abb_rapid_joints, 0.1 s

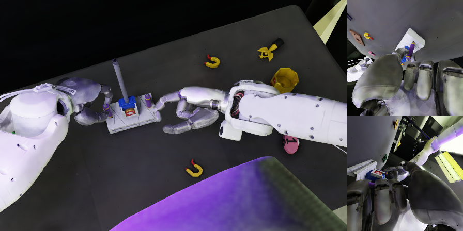R joints 58 -47 4 82 -51 0 24, 429 -41 126, -22 97 -12, -93 -17 31, 23, tips -29 -80 199, -24 -108 196, -14 -76 99, 6 -79 90, 22 -88 79. L joints 81 -34 -10 70 -94 13 5, 534 67 80, -9 -25 -96, 94 -34 0, 13, tips -41 85 193, -38 105 192, -18 73 100, 1 74 93, 22 80 85. Camera 187 29 789, 35 -14 -93, -37 -93 0
T_ROB_R: MoveAbsJ [57.7,-47.4,3.6,82.0,-51.3,0.5,23.5], vmax, fine, tool0;
T_ROB_R: g_MoveTo 23.3;
T_ROB_R: Set_thumb [-29.0,-79.9,198.8];
T_ROB_R: Set_index [-24.0,-107.6,195.6];
T_ROB_R: Set_middle [-13.6,-76.4,99.5];
T_ROB_R: Set_ring [5.9,-79.0,90.2];
T_ROB_R: Set_little [22.2,-87.8,79.2];
T_ROB_L: MoveAbsJ [80.6,-34.2,-10.2,69.9,-94.0,12.7,4.7], vmax, fine, tool0;
T_ROB_L: g_MoveTo 12.7;
T_ROB_L: Set_thumb [-40.6,85.4,192.8];
T_ROB_L: Set_index [-38.4,105.1,192.1];
T_ROB_L: Set_middle [-18.3,73.3,99.9];
T_ROB_L: Set_ring [1.0,74.2,93.0];
T_ROB_L: Set_little [21.6,80.3,85.3];

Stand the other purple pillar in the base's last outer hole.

T_ROB_R: g_MoveTo 25.5;
T_ROB_R: Set_thumb [-29.0,-80.0,198.8];
T_ROB_R: Set_index [-23.7,-106.8,195.2];
T_ROB_L: MoveAbsJ [80.3,-33.9,-10.3,69.3,-94.1,12.4,5.1], vmax, fine, tool0;
T_ROB_L: g_MoveTo 0.0;
T_ROB_L: Set_ring [1.1,74.1,93.1];
